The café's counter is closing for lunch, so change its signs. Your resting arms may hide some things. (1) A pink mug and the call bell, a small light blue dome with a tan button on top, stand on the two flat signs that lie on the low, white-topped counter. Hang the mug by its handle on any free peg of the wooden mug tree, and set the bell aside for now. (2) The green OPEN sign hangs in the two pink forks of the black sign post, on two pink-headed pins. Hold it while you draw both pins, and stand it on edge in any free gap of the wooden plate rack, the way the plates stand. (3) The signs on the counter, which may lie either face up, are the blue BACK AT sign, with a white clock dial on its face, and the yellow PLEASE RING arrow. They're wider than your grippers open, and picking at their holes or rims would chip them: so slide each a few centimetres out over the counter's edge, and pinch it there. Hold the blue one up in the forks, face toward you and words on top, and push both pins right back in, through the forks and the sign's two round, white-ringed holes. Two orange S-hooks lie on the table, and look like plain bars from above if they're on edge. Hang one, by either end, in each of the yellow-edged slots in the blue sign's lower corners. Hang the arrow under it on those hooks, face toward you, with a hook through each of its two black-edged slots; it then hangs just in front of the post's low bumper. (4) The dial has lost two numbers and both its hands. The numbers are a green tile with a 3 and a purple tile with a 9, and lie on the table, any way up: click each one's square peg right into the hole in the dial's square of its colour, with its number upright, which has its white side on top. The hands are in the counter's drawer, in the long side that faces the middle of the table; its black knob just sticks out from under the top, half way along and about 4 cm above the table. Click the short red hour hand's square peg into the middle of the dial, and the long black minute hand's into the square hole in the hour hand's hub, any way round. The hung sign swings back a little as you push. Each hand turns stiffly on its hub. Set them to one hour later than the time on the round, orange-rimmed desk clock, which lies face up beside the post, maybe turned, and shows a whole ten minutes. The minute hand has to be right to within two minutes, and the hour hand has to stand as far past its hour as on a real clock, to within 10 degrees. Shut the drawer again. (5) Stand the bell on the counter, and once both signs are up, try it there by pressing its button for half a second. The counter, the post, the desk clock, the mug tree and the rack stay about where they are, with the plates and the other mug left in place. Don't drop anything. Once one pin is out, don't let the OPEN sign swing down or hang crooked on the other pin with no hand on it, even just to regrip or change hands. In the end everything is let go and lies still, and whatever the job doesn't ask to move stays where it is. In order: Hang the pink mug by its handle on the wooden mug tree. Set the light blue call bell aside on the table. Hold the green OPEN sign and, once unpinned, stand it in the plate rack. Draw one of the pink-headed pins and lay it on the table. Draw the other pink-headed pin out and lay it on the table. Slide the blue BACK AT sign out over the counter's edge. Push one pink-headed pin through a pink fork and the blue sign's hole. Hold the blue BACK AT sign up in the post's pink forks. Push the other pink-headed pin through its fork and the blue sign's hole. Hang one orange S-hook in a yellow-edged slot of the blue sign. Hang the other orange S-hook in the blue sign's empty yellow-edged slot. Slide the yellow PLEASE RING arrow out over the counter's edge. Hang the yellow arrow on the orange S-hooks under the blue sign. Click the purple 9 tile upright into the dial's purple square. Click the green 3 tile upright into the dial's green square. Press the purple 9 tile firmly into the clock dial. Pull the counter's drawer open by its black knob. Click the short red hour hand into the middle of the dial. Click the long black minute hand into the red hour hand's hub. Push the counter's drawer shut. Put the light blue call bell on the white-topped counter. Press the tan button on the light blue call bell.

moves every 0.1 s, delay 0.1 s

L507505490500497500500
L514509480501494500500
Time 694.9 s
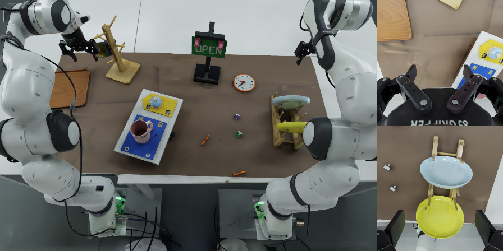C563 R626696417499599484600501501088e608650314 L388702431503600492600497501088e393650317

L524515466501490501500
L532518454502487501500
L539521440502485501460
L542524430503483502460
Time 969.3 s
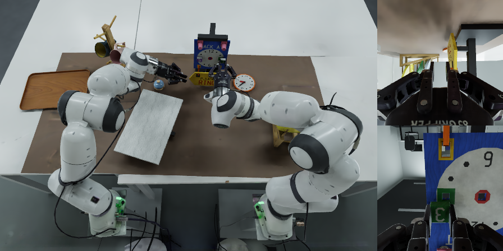C563 R542722450509493599400500509024e594651314 L497759449588547492509499600024e418673350

R494513510504498502490
R493513508502498503490
R493509507502497503490
R493507507502497503490
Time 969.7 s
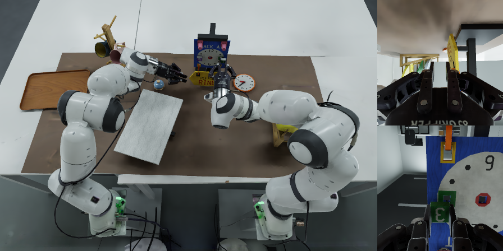C563 R542723451509490599400501510024e595652318 L497759449588547492509499600024e418673350

R493507507502497503490
R495508507501498503490
R496507506
R497504505
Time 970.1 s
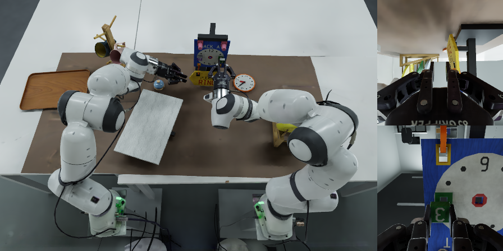C563 R541724452507488599400499507024e595653320 L497759449588547492509499600024e418673350

R498501503
R500498502
R501498500
R501498498
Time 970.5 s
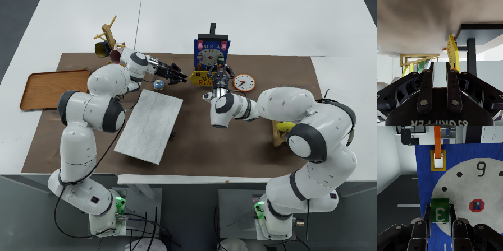C563 R540725453507489599400498507024e595653322 L497759449588547492509499600024e418673350

R501498498
R501498498
R501498498
R501498498
R501498498
R501498498
R501498498
R501498498
R501498498
R501498498
R501498498
R501498498
R501498498
R501498501
R501498503
R501498507
R501498509
R501498511
R500498511
R500499510
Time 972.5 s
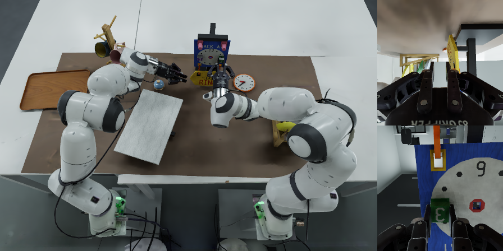C563 R541725454507489599400498507024e595653322 L497759449588547492509499600024e418673350

R500499509
R500499509
R500499509
R500499509
R500499508
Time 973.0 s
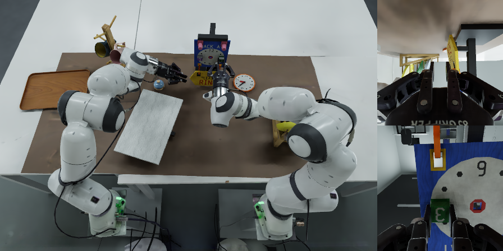C563 R541725454507489599400498507024e595653322 L497759449588547492509499600024e418673350

R499500507
R499500506
R499500505
R499500504
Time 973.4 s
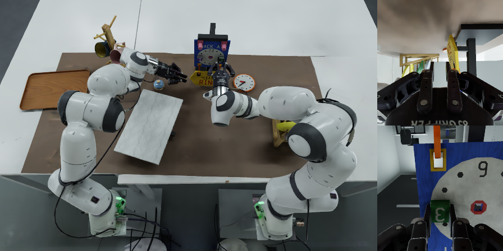C563 R541724455507489599400499507024e595654322 L497759449588547492509499600024e418673350

R499501502
hold
hold
hold
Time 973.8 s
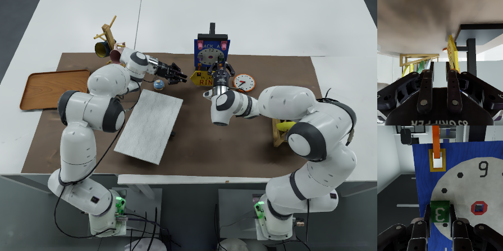C563 R541724456507489599400498507024e596654323 L497759449588547492509499600024e418673350

hold
R498501500
R498501500
R498502496496500500490
R498502491493500500490
R498502489491500501490
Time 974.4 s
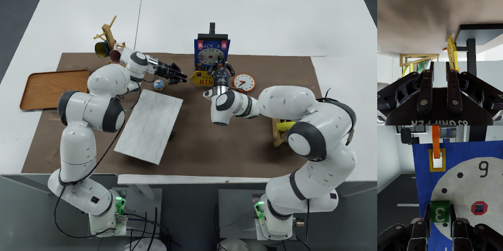C563 R541724456507489599400499507024e596654323 L497759449588547492509499600024e418673350

R499503486490500501490
R501503486491500501490
R501503486493500500490
R501503486495500500490
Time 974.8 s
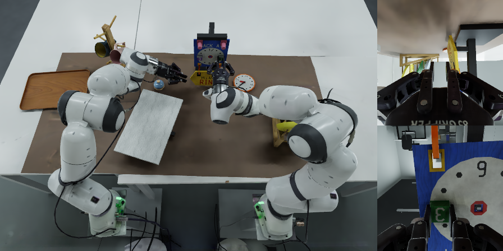C563 R540724456507494600400498507024e595653321 L497759449588547492509499600024e418673350

R500503487496500500490
R500503487496500500490
R500503487496500500490
R500502487497500500518
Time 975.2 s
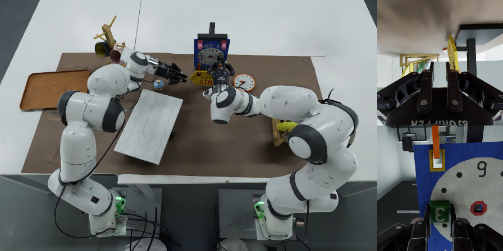C563 R540725456507496600400498507024e595653320 L497759449588547492509499600024e418673350

R500500489498500500518
R501499491500500500518
R502499494500500500512
R505501497
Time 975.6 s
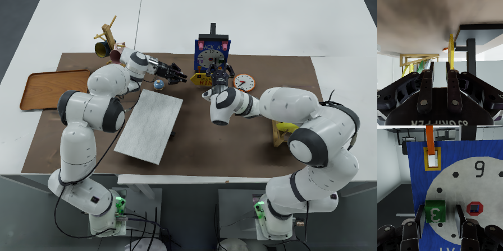C563 R539724453507498600400498507042e595652318 L497759449588547492509499600024e418673350

R505502500
R504503501
R502502502
R501501502
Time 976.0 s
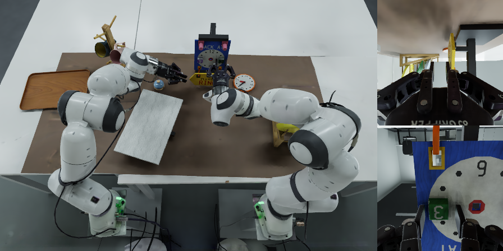C563 R540724453507498600400499507042e595651317 L497759449588547492509499600024e418673350

hold
hold
R499501490
R498501480
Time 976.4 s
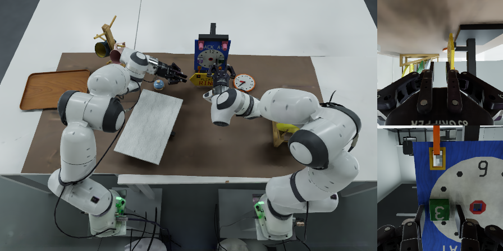C563 R541725453507498600400499507042e595651316 L497759449588547492509499600024e418673350

R494501472
R490498466
R472494472502499499460
R457492481502500499460
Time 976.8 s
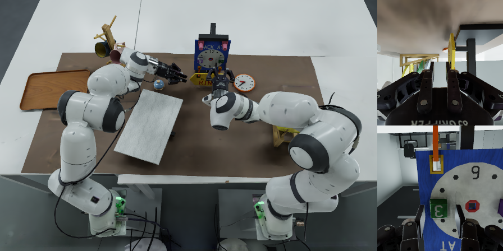C563 R539727447508500600400498508042e594651314 L497759449588547492509499600024e418673350

R441493489502500499460
R430496496501501498474
R435502505499501498490
R445509513498502499500
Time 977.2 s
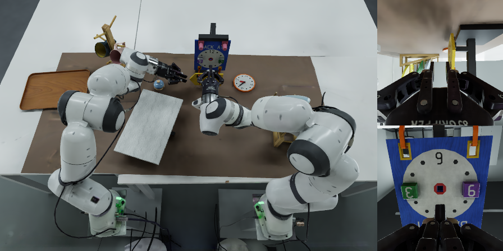C563 R524722441506497600400497506001e591651314 L497759449588547492509499600024e418673350

R466513525497502499500
R482514532497502499500
R490512528498502498500
R493509521
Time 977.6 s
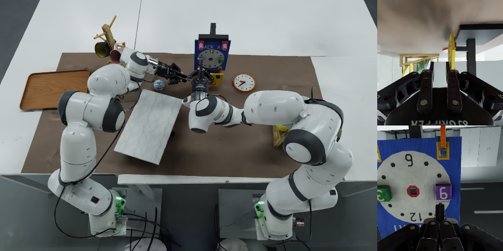C563 R515723444507499600400496507001e590654322 L497759449588547492509499600024e418673350

R492507513
R491506509500500497500
R491505508501500497500
R491505507501500497500
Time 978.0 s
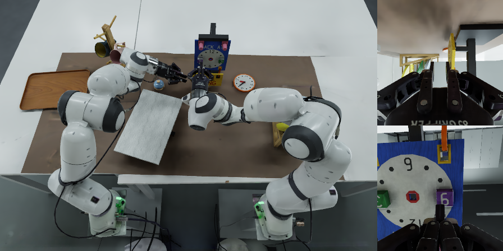C563 R516723447508500600400496508001e590656325 L497759449588547492509499600024e418673350

R491505507
R493505505
R496504504
R498501502
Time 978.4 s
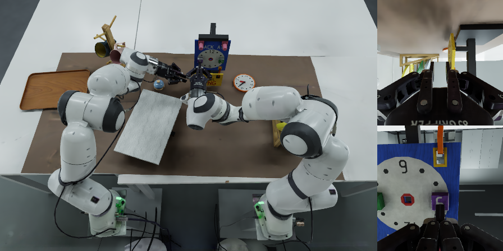C563 R514725448508499600400498508001e589657327 L497759449588547492509499600024e418673350

hold
R501496499
R501496498
R501497498
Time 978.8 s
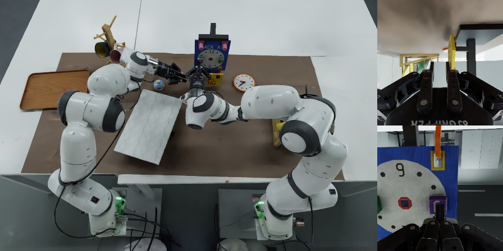C563 R513725449508499600400498508001e589658329 L497759449588547492509499600024e418673350

R502497498
R502497498
R502497498
R502498498
R502498498
R502498498
R502498498
R502498498
R502499498
R502500498
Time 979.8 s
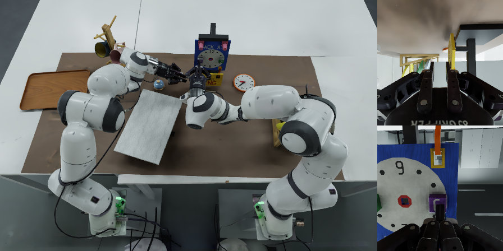C563 R513724449508499600400498508001e589658328 L497759449588547492509499600024e418673350

R501501498
R501501498
hold
hold
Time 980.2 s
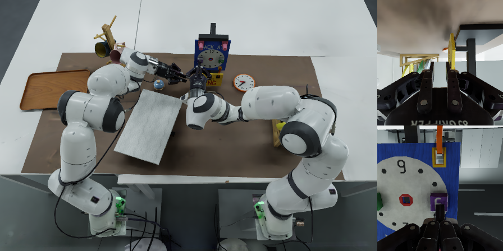C563 R514724448508498600400499508001e589657328 L497759449588547492509499600024e418673350

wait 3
R501501504
R502501507
R502501509
R501501511
